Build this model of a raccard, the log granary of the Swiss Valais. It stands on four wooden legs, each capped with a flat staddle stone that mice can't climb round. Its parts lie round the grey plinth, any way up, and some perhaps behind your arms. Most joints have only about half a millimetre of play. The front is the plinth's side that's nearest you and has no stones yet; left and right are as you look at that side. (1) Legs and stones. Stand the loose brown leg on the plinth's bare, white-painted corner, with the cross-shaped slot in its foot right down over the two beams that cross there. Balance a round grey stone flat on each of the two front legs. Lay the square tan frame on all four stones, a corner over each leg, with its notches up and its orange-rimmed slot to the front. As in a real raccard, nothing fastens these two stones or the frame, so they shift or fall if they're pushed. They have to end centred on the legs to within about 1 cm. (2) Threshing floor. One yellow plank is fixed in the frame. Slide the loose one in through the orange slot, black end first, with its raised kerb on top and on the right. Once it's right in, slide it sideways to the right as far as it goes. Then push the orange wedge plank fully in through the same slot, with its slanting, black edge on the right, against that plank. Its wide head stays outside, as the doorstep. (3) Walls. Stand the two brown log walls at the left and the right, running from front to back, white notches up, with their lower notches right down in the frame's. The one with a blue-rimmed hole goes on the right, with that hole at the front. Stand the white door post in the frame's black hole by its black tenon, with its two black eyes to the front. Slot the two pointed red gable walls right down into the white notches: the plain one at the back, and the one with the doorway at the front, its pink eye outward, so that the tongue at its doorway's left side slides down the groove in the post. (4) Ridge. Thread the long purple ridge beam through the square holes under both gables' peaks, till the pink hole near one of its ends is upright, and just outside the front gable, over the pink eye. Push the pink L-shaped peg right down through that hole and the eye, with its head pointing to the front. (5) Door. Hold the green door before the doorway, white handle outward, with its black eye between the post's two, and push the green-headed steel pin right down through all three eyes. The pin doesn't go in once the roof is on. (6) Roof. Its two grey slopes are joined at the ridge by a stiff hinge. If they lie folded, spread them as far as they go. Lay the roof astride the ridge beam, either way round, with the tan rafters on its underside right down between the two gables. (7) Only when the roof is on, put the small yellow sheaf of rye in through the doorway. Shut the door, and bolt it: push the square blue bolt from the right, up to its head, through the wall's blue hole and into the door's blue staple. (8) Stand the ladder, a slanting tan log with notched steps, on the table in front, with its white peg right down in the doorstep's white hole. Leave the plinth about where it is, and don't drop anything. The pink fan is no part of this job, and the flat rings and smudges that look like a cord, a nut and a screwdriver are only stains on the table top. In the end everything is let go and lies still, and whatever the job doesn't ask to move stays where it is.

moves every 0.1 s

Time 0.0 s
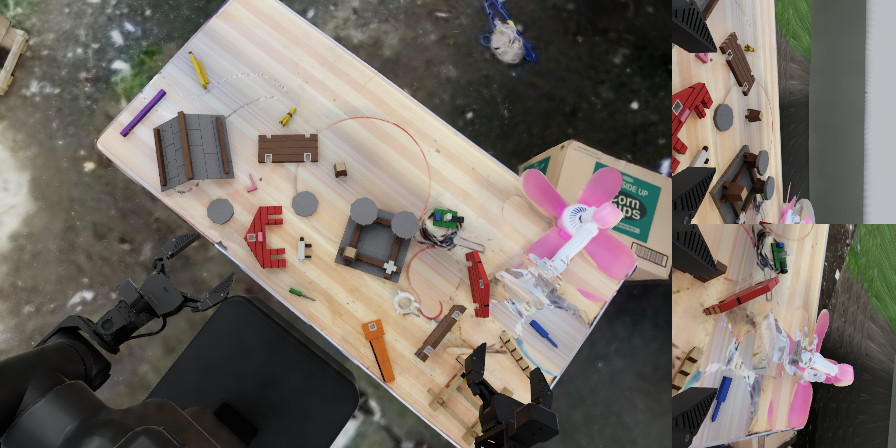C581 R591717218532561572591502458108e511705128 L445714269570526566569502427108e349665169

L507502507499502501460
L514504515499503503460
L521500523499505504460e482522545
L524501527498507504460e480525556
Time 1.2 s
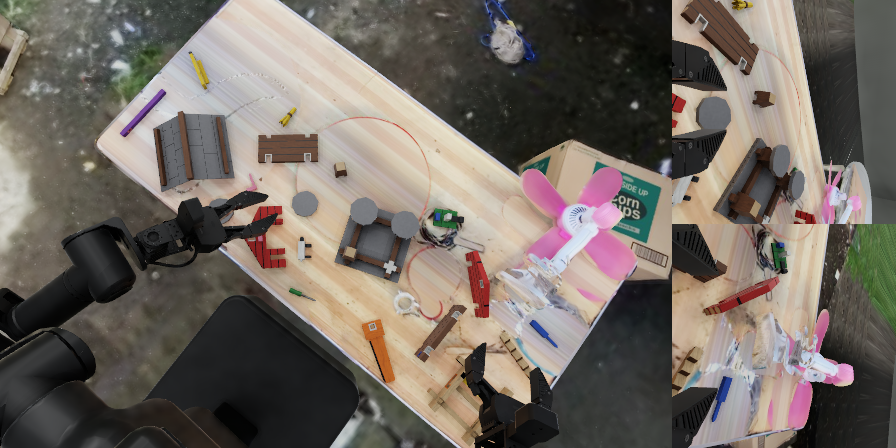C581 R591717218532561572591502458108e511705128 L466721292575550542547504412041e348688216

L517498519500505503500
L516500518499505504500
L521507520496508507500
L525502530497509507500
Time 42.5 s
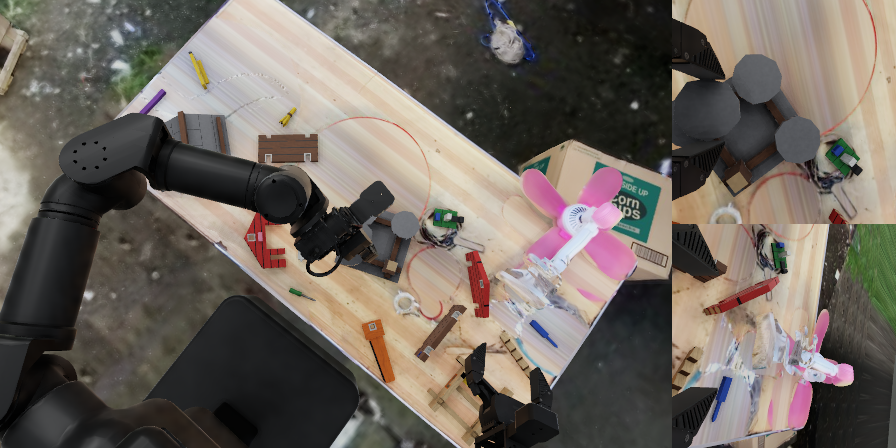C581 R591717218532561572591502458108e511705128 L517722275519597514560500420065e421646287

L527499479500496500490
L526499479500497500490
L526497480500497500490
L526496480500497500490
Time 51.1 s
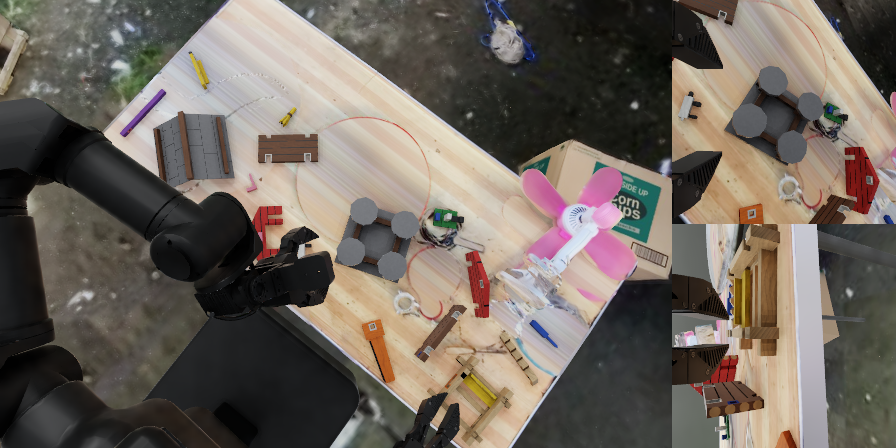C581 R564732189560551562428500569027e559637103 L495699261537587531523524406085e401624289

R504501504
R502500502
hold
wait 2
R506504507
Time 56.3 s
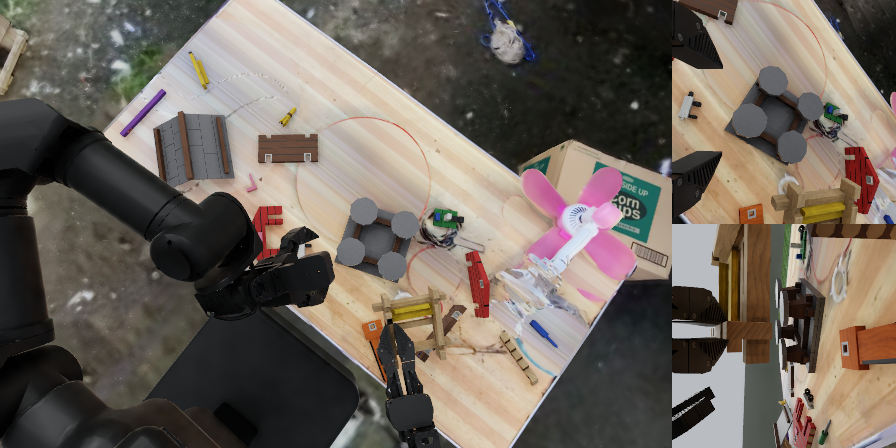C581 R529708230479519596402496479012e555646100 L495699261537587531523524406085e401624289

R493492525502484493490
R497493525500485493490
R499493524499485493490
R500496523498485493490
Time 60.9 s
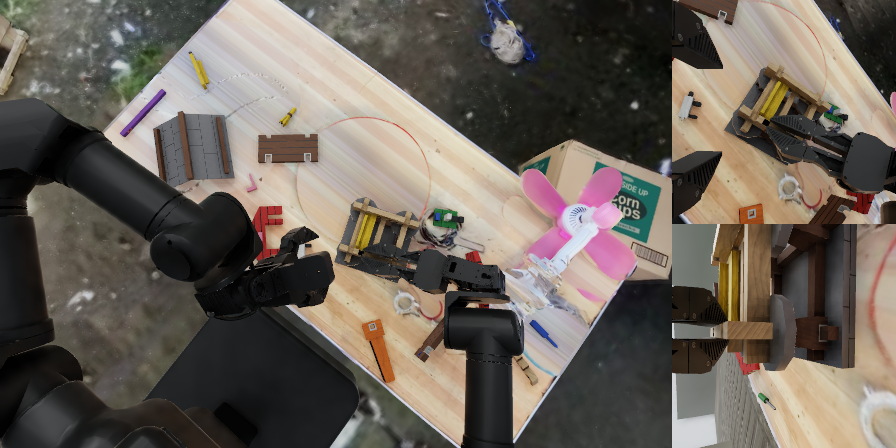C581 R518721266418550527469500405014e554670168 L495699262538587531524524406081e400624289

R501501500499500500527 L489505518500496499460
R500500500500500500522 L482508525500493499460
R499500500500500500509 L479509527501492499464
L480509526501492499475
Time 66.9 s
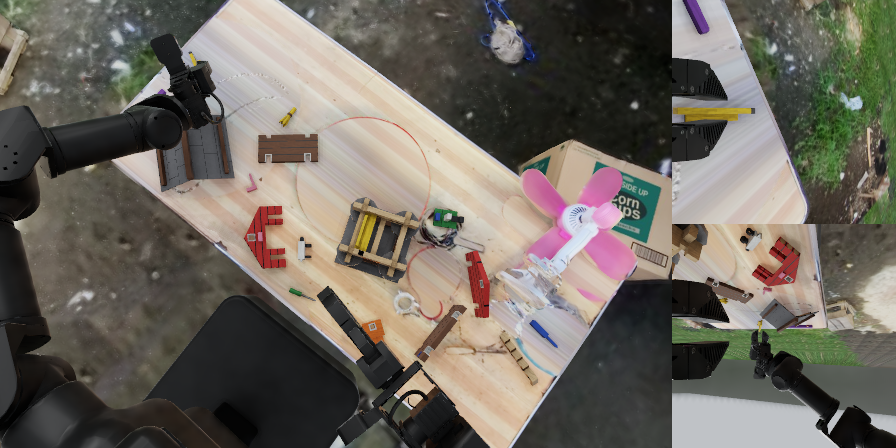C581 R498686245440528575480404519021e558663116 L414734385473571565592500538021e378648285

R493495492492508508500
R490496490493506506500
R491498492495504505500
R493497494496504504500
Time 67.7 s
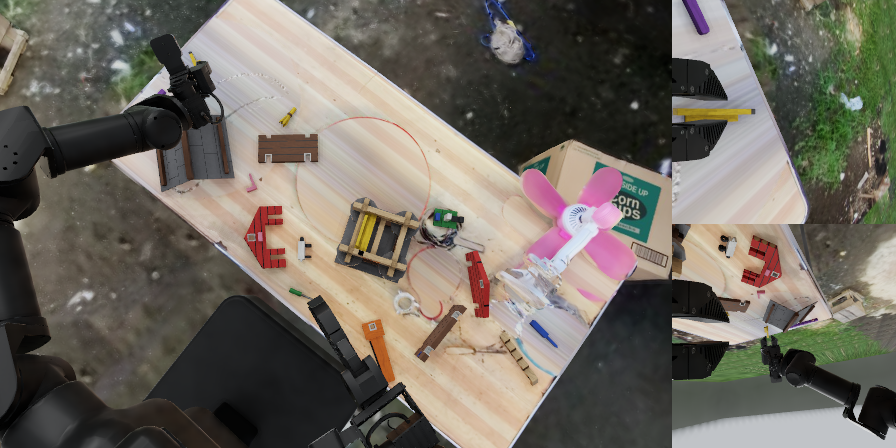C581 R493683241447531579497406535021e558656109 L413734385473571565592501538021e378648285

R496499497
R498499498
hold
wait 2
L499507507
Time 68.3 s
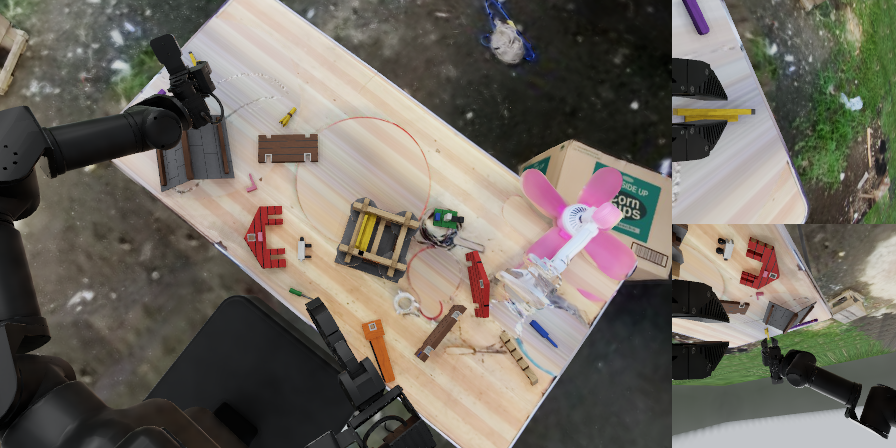C581 R492683240447532579498407536021e558655109 L413734385473571565592500538021e379649285

L497513513
L498509509
L497508508
L498509509
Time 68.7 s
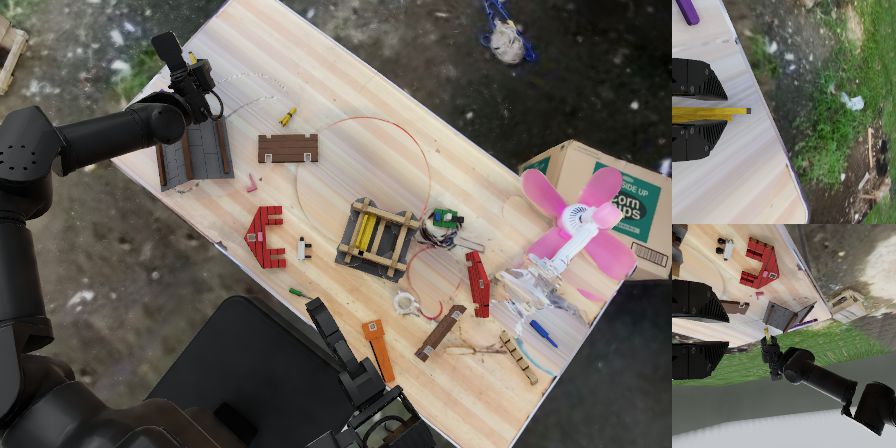C581 R492683240447532579498407536021e558655109 L412738389473571565592500538021e383651285

L498509508500499500500
L498507507
L500505505
L499504505
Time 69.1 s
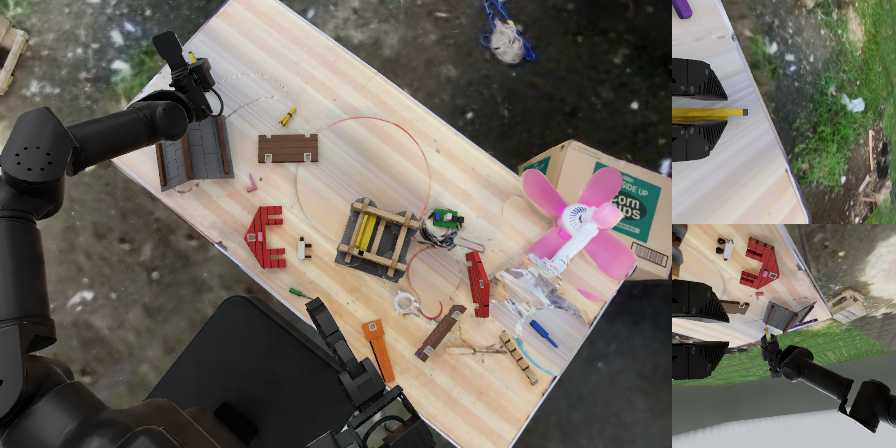C581 R492683240447532579498407536021e558655109 L411741392472571565592500539021e386653286

L500505505
L500505505
L500505505
L501503503
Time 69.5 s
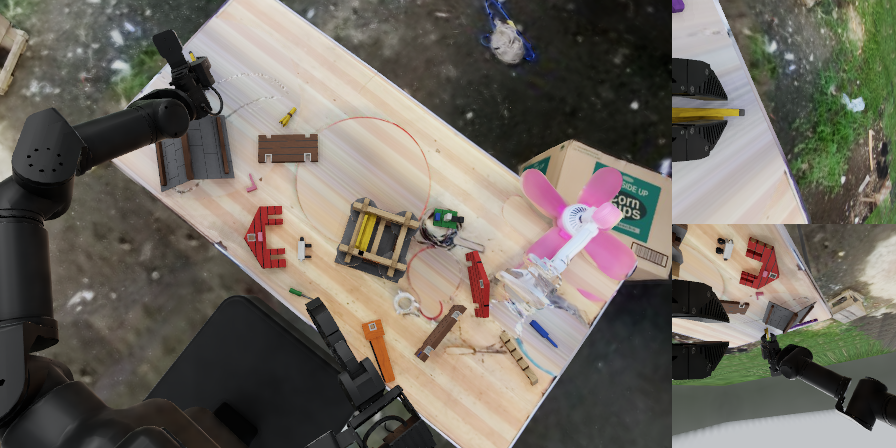C581 R492683240447532579498407536021e558655109 L410743394472571565592500539021e388654286

L502502500
L502501499
L502501499500500500479
L502501499500500500479
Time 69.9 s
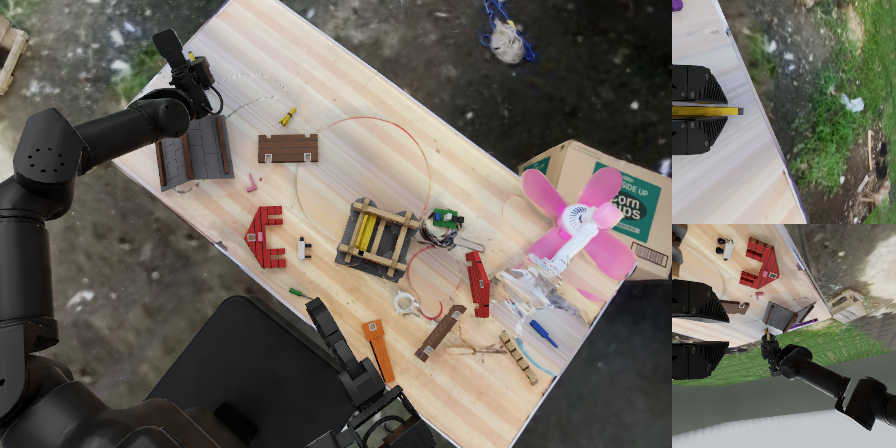C581 R492683240447532579498407536020e558655109 L410743394472571565592500539013e388655286

L502502499499500501487
L502502498499500501493
L502502498500500500493
L502502498500500500493
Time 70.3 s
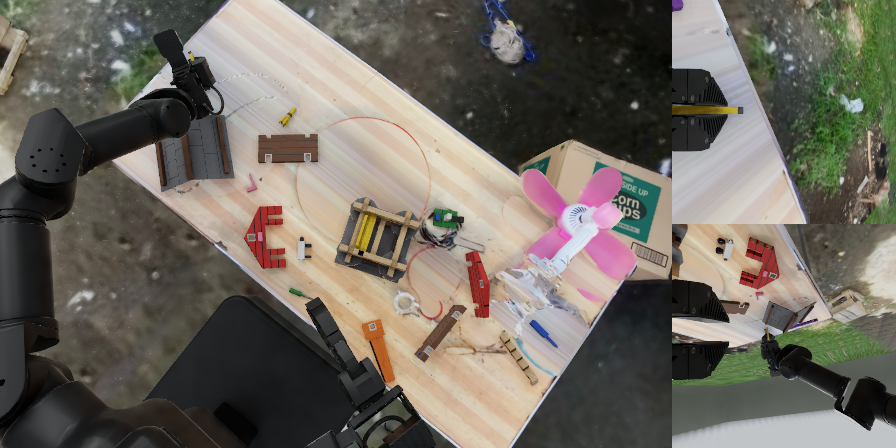C581 R492683240447532579498407536020e558655109 L410743394472570565592500540008e389654286

L502502498
L501502498
L501502499
L502502499
L501502498
L501502498
L502502498
L501502498
L501502498
L501502498
L501502498
L501502499
L501502499
L501502499
L500491499499501500493
L500481498499502500493
L506473491500503499493
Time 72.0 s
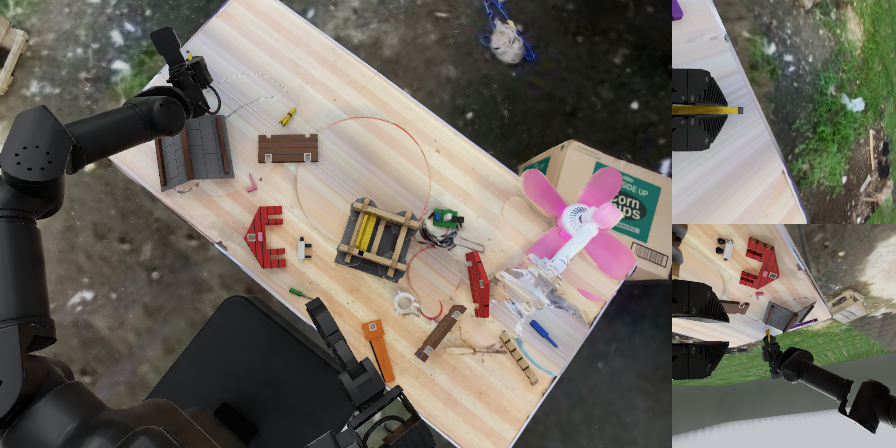C581 R492683240447532579498407536020e558655109 L410739392472571565592502538008e385652286

L514474482500504498493
L516481482499504498493
L517484480499504498493
L518485475499505498493
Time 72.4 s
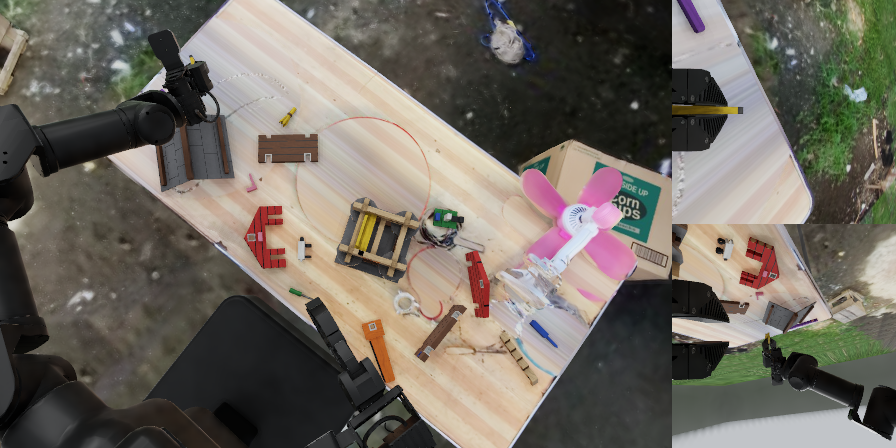C581 R492683240447532579498407536020e558655109 L415732383477573565595501533008e376647284

L520486472499506498493
L514489483499504499493
L514489483499504498493
L516487477499505498493
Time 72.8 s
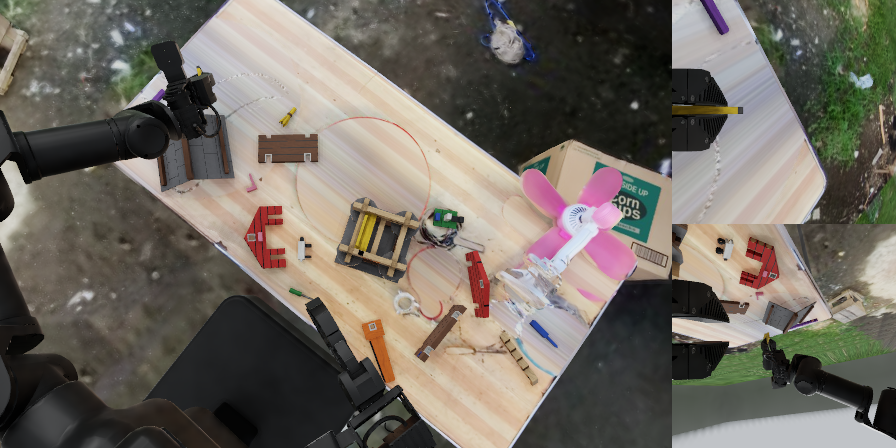C581 R492683240447532579498407536020e558655109 L421729374483575564597500526008e370644282

L519486472498506498493
L515489483499504498493
L514488484499504498493
L516486478499505498493
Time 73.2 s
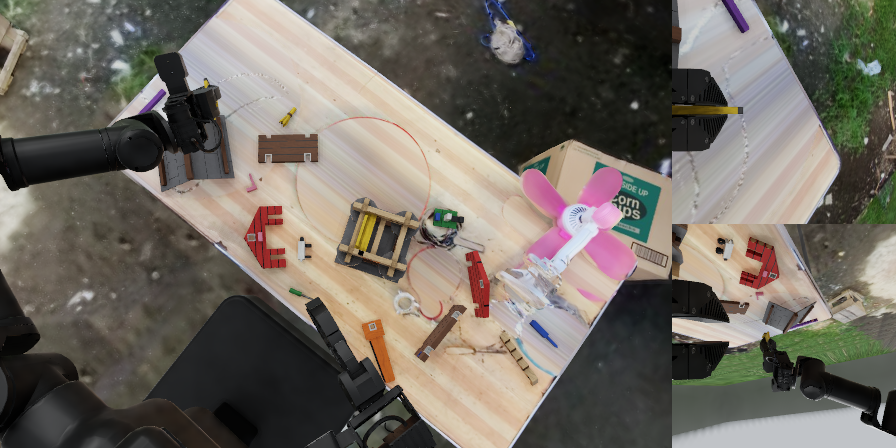C581 R492683240447532579498407536020e558655109 L426726365487577563598500520008e365643280

L520484473499507498493
L514488483499505499493
L513488484499505498493
L516486478498506498493
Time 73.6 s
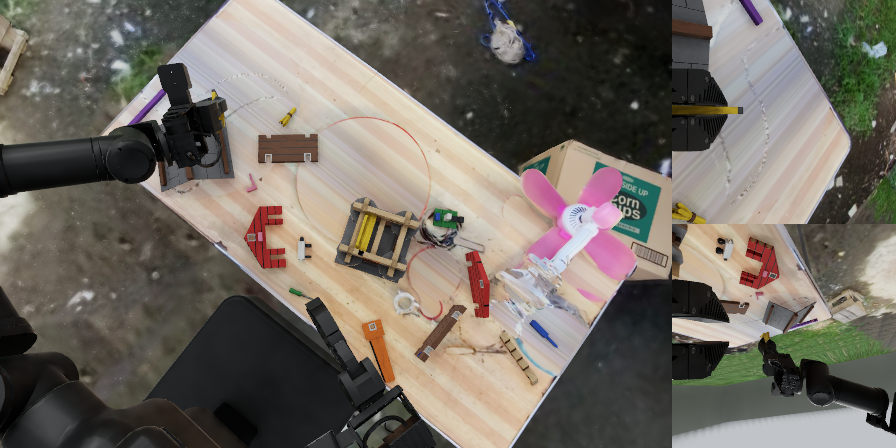C581 R492683240447532579498407536020e558655109 L432723356494579562599498512008e361642277

L519485472498507498493
L514488484500504498493
L513489484499504498493
L516487477498506498493
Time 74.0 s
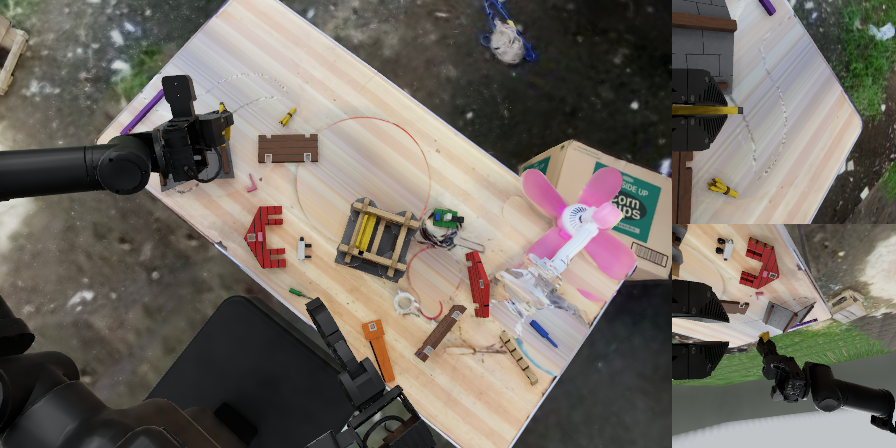C581 R492683240447532579498407536020e558655109 L438719345501581559600497503008e358641275

L520484473498508497493
L513489484499505498493
L512489484499504498493
L516487477498506498493
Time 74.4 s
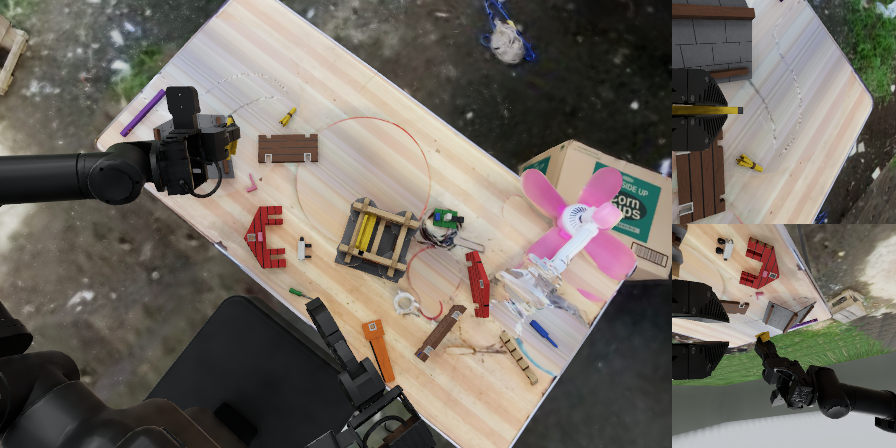C581 R492683240447532579498407536020e558655109 L444716335508583555600494495008e356641274

L520485472498508498493
L513488484500505498493
L512489484499505498493
L516487477498506498493
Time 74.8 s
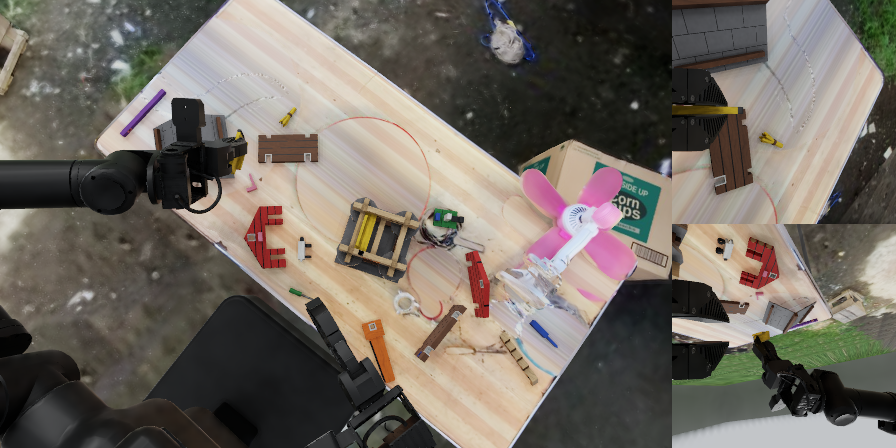C581 R492683240447532579498407536020e558655109 L450712325514585551599492486008e355640273

L520484473499507498493
L513489484500505499493
L513489483499505498493
L517487477498506498493
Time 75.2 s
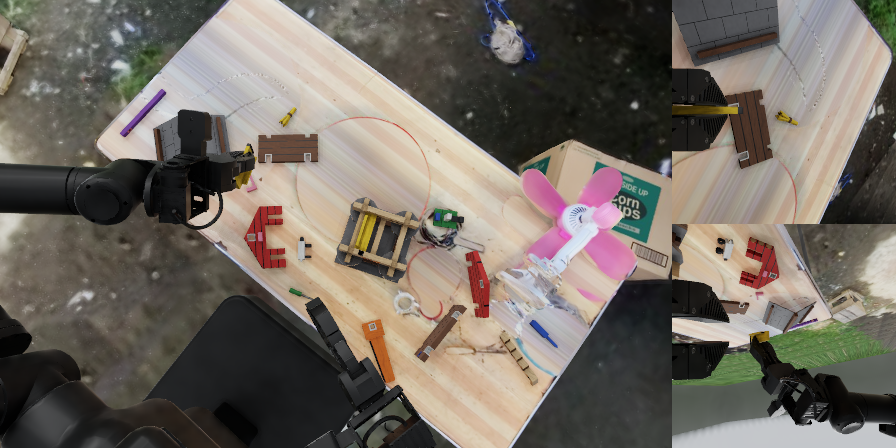C581 R492683240447532579498407536020e558655109 L455709316520586548597490478008e355640273

L520485472498507498493
L514489483500504498493
L514489483500504498493
L516488477498506499493
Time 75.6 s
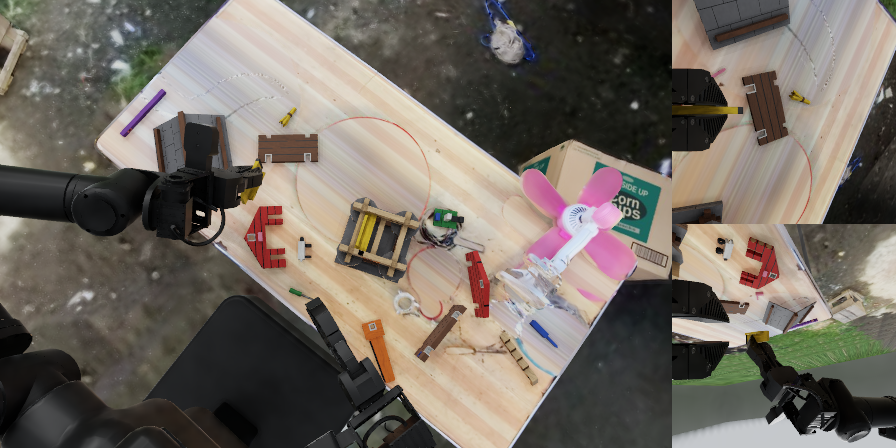C581 R492683240447532579498407536020e558655109 L460706308524587544595488473008e356639274

L521485472498507498493
L514488484500504498493
R497502504 L514489482500504498493
R495503508 L516488476499505498493
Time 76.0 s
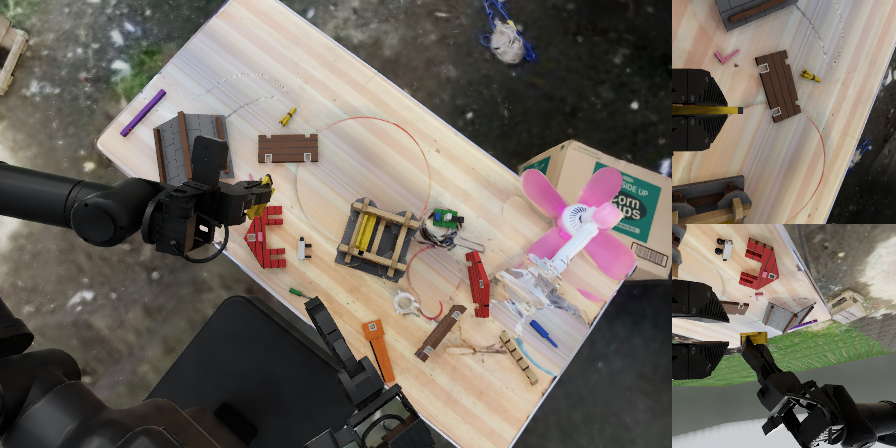C581 R492683241447532579498407536020e558657110 L467702296529587539593485465008e359638276

R494503511 L520486471499506498493
R496501507 L513489484500504499493
R493503512 L514489483500504499493
R490506517 L515488480499503499493
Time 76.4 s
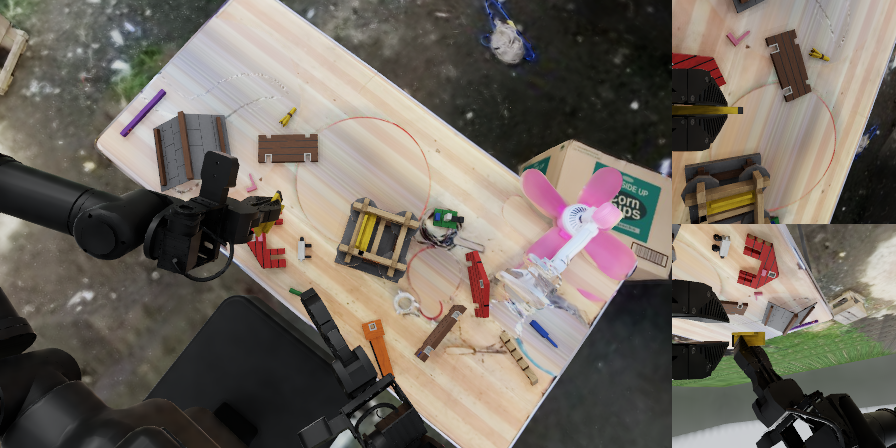C581 R489685245448532579498407537020e556664113 L472698287532588535590484460008e363637279

R489504518 L516488478499504498493
R494502511 L510492489
R494502510 L507494493
R493504511 L507494493501501499493
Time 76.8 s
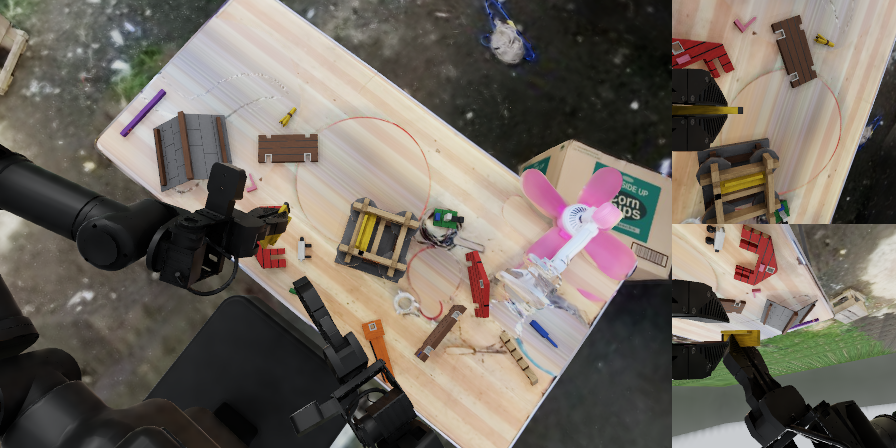C581 R486687250447532579498407536020e554672119 L476696281534588534589482458008e367636281

R492503511 L507494491
R495503510 L506494494500501500493
R496502508 L505495496
R497502506 L504495500
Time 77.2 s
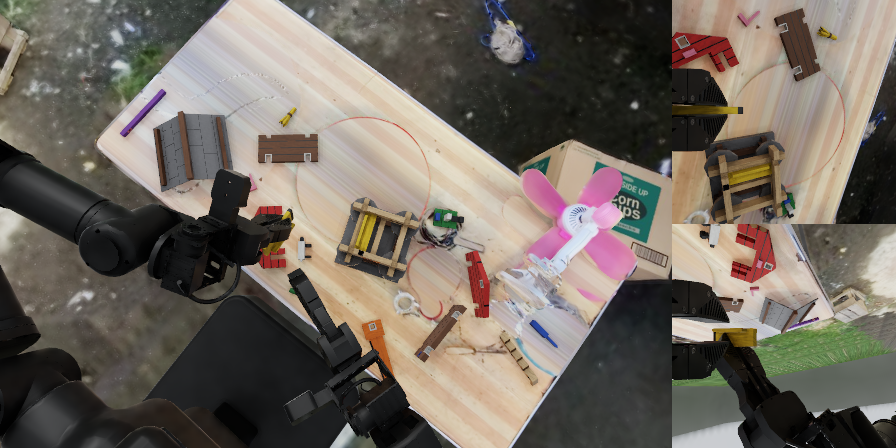C581 R483688254447532579498407536020e552677122 L478695278534588533588482456008e370635282

R497502506 L503497502
R497502507 L502497502
R496502507 L502497502
R497501505 L502497502
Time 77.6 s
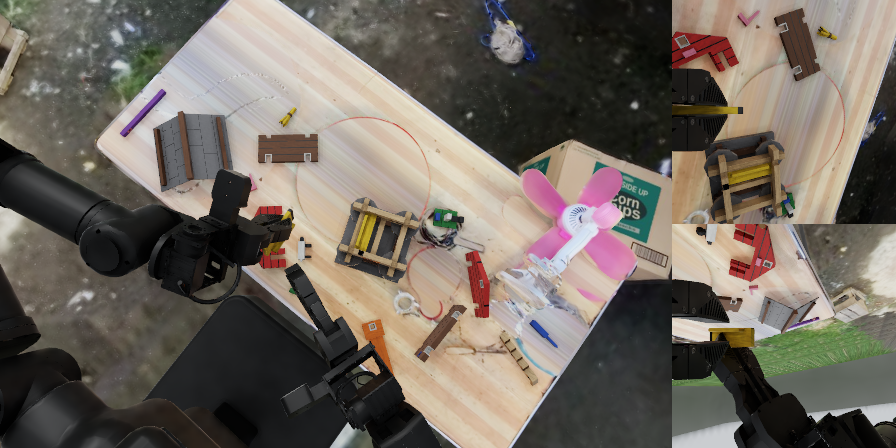C581 R482689256447532579498407536020e551679125 L478695278534588533588482456008e370635283

R499500503 L502497502
L502497502
L502497502
L501498502
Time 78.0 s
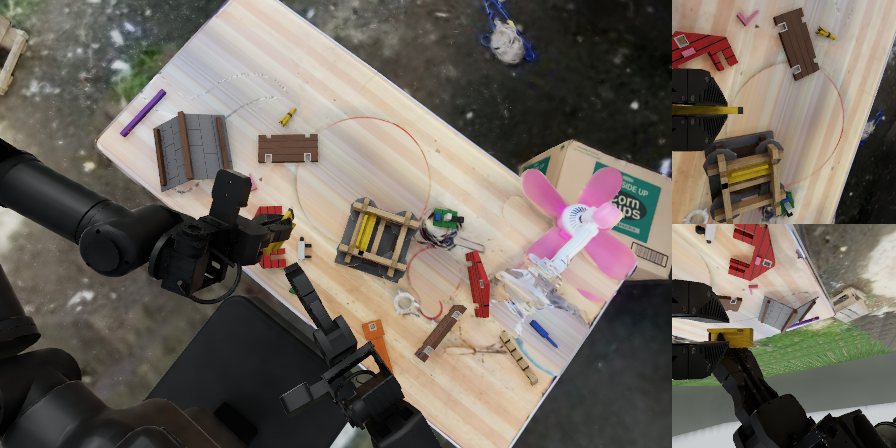C581 R482689256447532579498407536020e551680125 L478695279534588533588482456008e370635283

L501499501
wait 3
R494505506501500501500
R489508511501500503500
R490506507
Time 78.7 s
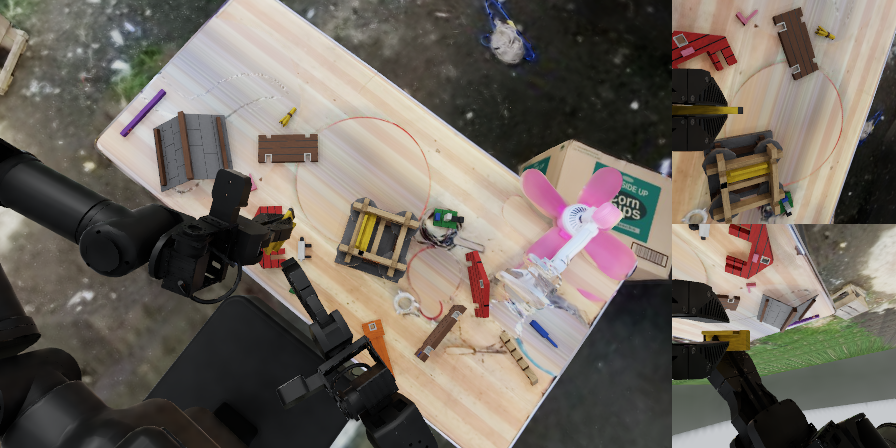C581 R480691259447530579500407536020e549682128 L478695279534588533588482456008e370635283

R492503508
R493503510
R493503510
R494503508
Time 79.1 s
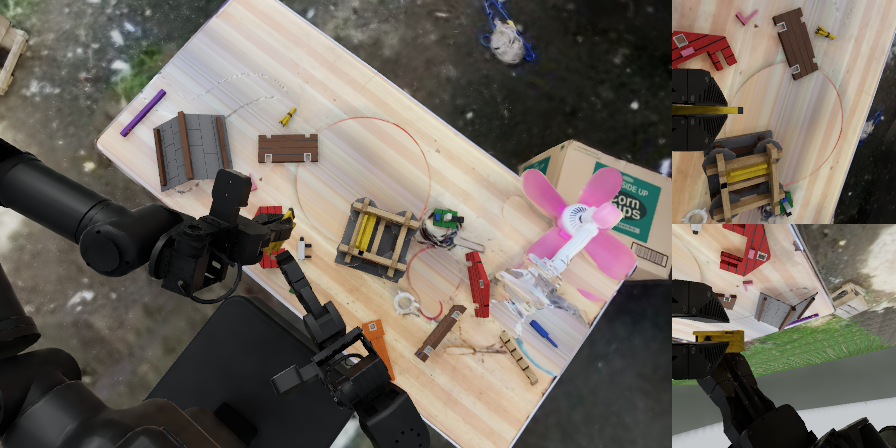C581 R477692262447530579501406535020e547685132 L478695279534588533588482456008e370635283

R495502506
R496501506
R497501506
R496502506
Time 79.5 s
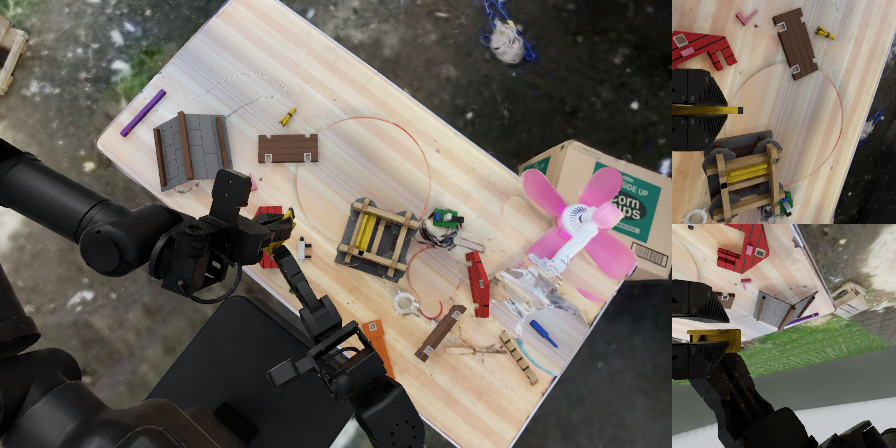C581 R475693265447530579501406535020e545687134 L478695279534588533588482456008e370635283

R496502505
R498501503
hold
R500500500500500501479
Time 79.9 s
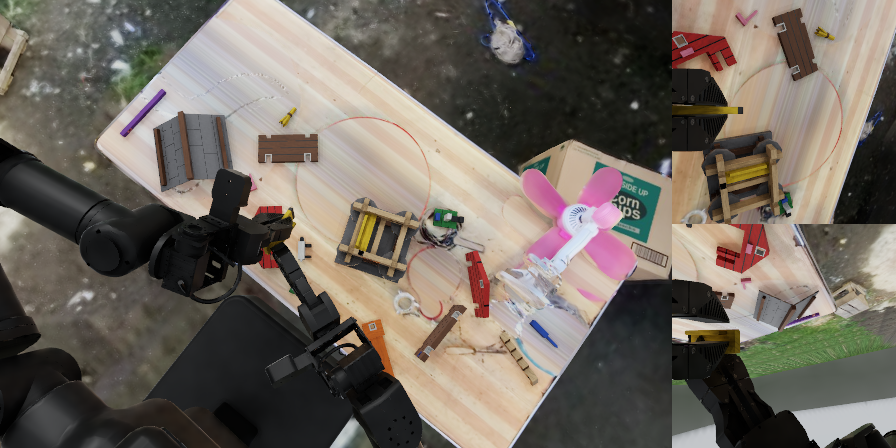C581 R475694266447530579501406535017e545688136 L478695279534588533588482456008e370635283

R499500500500500501479
R499500499500500500487
R499500499500500500495
R499500499500500501495
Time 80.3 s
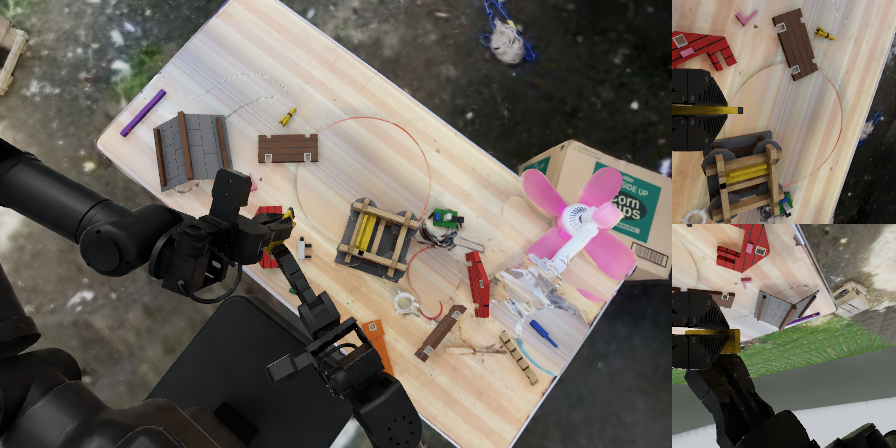C581 R475693266447529579501406535006e545688135 L478695279534588533588482456008e370635283

R499500499500500501495
hold
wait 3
L500500500500501499526
L500500500500501499527
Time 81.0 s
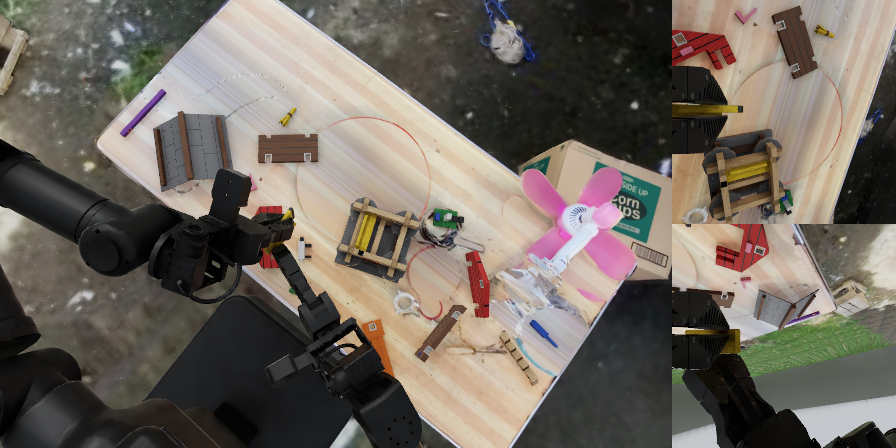C581 R475694266447529580502406535006e545688135 L479694279535588533588481456019e370635282

L499500501500500500522
L498500501500499501508
L498500501
hold
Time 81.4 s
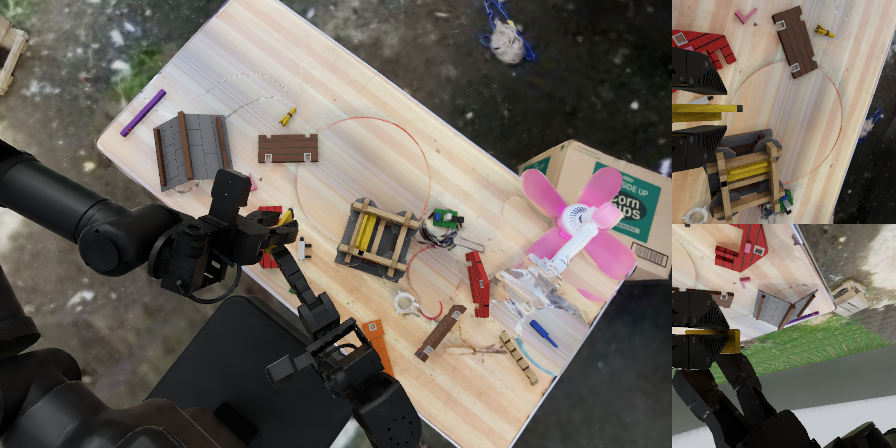C581 R474693266447529579502406535006e545688135 L478694279535588533588481456033e370635282

hold
hold
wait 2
L499495501
L498490502
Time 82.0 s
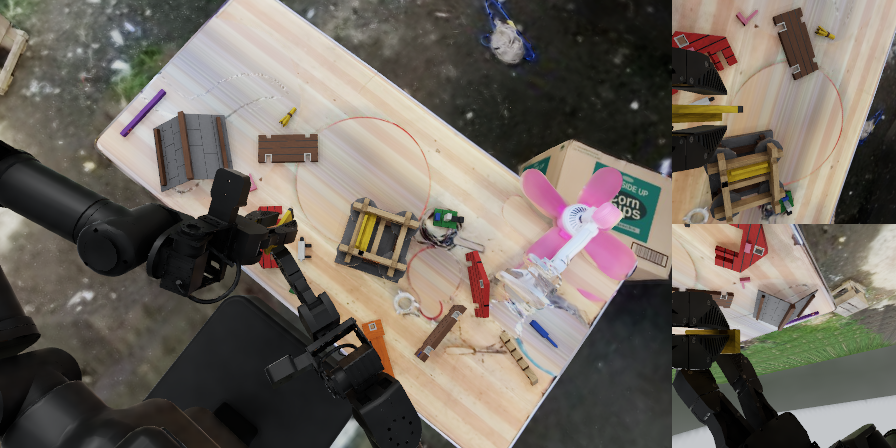C581 R474693266447529579502406535006e545688135 L478693279535588533588482456033e370635282

L498486504
L498484504
L498484505
L498484505
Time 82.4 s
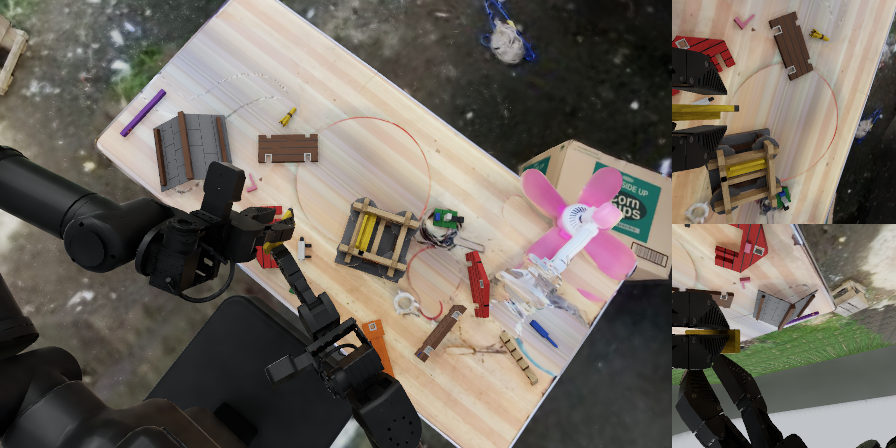C581 R474693266447529579502406535006e545687135 L477687279535588533588482456033e368633282

R507505494499498495495 L497481505
R515511488498497490495 L497478506
R524510484497497488495 L498479507
R527509480496497488495 L498481506
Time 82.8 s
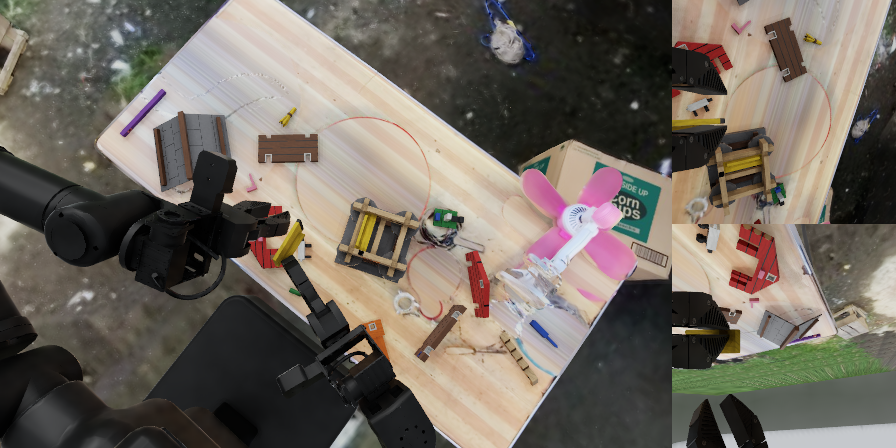C581 R480698260447539575488409539005e550682131 L476680280535588533588482456033e367630281

R525506483497498490495 L498485505
R524504483496498492495 L502489506501502499500
R526503479495498493495 L505492506501505500500e498492498
R530502478495498492495 L506493507501505500500e500491499
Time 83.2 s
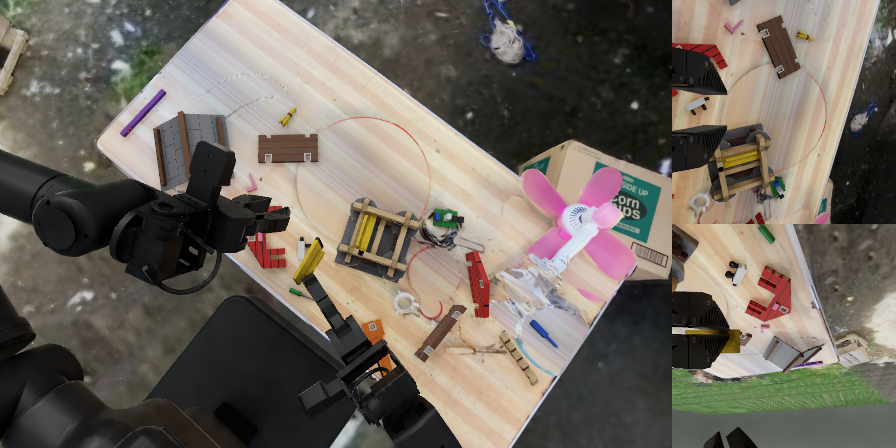C581 R490701251450551570476414545005e556673125 L477675282536588532585482451033e366628280

R518501487497499495495 L504496506
R518499488498500496495 L508504504500506500500
R523500480496498495495 L514511503501511500500
R530502477495498494495 L514514506501511501500
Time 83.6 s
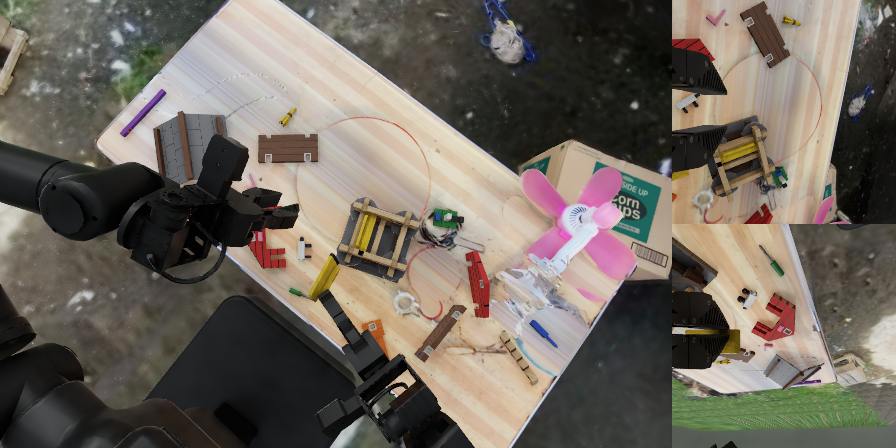C581 R498701243451558566469418549005e559664120 L482676283541587529579483441033e368627281

R520501488497500496495 L507511503500506501500
R519502488497499495495 L507509504501506501500
R523502481496497493495 L511511503501511501500
R531503478495497491495 L512513505501512501500
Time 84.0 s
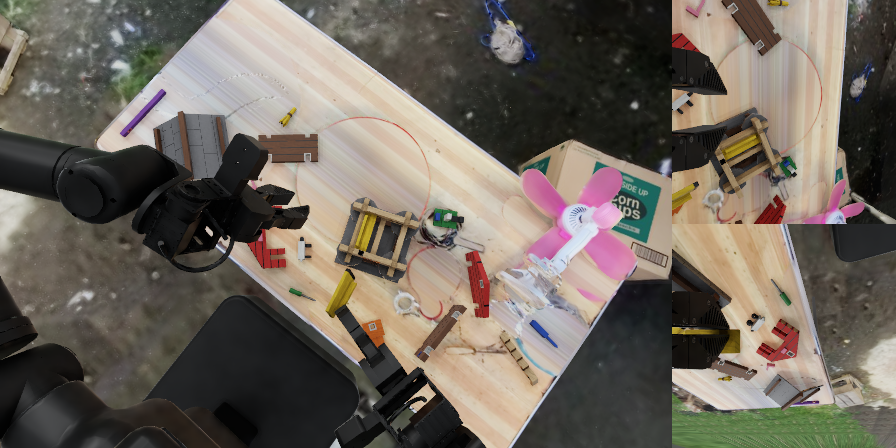C581 R507703236454565560460424552005e561656116 L486679284544586525570485430033e371627282

R529506481495496488495 L514515506501513501500
R526508485495494484495 L516517505502516501500
R516509494497493482495 L516517506502517501500
R508509503499493482495 L515517506502517501500
